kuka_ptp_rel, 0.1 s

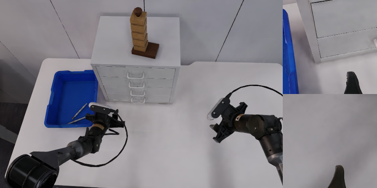R joints 5 68 -55 12 55 -51, 279 -245 263, 38 24 -89, 75 -65 14, 57. L joints -26 93 -28 -22 -29 13, 360 178 162, 81 -18 -56, -22 -97 -1, 45. Camera 1 7 1014, 46 4 -89, 2 -100 -4

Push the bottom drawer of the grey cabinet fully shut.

R: GRIP(58.4)
L: PTP_REL {A1 0.12, A2 0.10, A3 -0.02, A4 0.50, A5 -0.21, A6 -0.44}
L: GRIP(45.3)
